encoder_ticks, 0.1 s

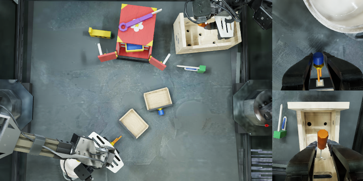R joints -60 -2 23 20 62 -74, 275 -238 156, -4 31 -95, 99 12 0, 16. L joints -20 21 16 -2 53 117, -145 89 30, -3 3 -100, 73 69 0, 17. Camera 3 4 952, 7 -2 -100, 0 -100 2
1362,2023,2314,2272,2755,1201,16,1821,2289,2232,2023,2650,3378,17

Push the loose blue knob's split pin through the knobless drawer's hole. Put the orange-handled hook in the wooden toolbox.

1287,2012,2407,2383,2690,1054,0,1821,2289,2232,2023,2650,3378,0
